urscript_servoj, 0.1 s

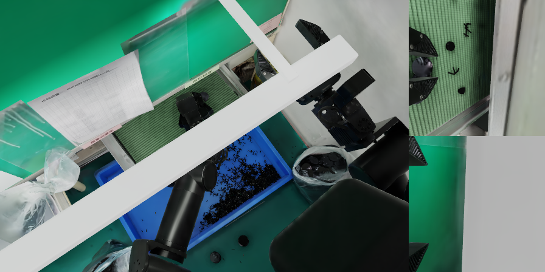R joints 24 -6 -3 -161 -5 32 0, 438 -223 610, 99 6 14, 5 -100 5, 103. L joints -33 7 -60 -71 56 13 38, 568 -89 198, 78 -26 -58, -19 -97 17, 31. Camera 172 120 1214, 25 -17 -95, -56 -83 0
servoj([0.4155, -0.0992, -0.0545, -2.8020, -0.0804, 0.5615, 0.0081]) # right
rq_move(0) # right
servoj([-0.5828, 0.1174, -1.0389, -1.2317, 0.9853, 0.2232, 0.6617]) # left
rq_move(178) # left

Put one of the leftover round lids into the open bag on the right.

servoj([-0.5793, 0.1236, -1.0378, -1.2500, 0.9882, 0.2286, 0.6711]) # left
rq_move(194) # left
